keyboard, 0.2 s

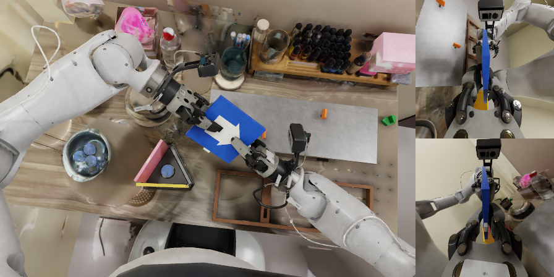R 63 666 115, -79 -35 51, 13 71 69, 9. L 17 644 143, 79 37 -49, -11 -70 -70, 8. Camera 913, 0 99 17, 100 0 0

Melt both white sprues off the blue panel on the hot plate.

R> d1 z26 L> x8
